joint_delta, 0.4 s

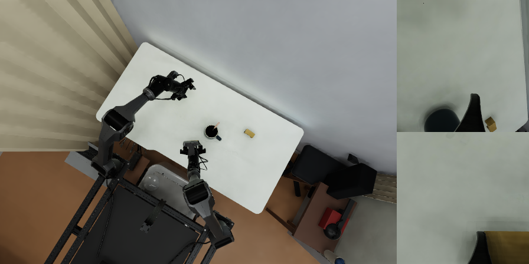R joints 53 141 -55 26 -35 -7, 302 22 44, 57 36 -73, 54 -84 0, 58. L joints -6 131 -102 -25 43 -55, 524 170 191, 33 -36 -87, 82 -35 46, 59. Camera 277 -26 1189, 8 5 -100, 50 -87 0

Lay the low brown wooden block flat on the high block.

R451415584535530461486 L500500500500500500501
